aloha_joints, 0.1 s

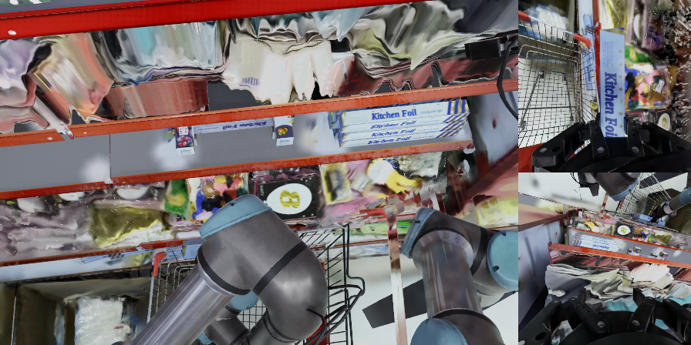R joints 42 -132 94 -76 -68 -34, 321 -391 543, 53 -2 -85, 14 99 7, 87. L joints 17 -34 144 -220 -65 43, 349 75 -153, 49 -18 -85, 79 -32 52, 42. Camera 58 162 1226, 32 -16 -94, -45 -89 0
[0.294, -0.596, 2.505, -3.835, -1.140, 0.751, 0.48, 0.735, -2.298, 1.642, -1.328, -1.179, -0.595, 1.00]

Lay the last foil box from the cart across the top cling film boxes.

[0.225, -0.695, 2.571, -3.943, -0.944, 0.757, 0.03, 0.735, -2.298, 1.642, -1.328, -1.179, -0.595, 1.00]
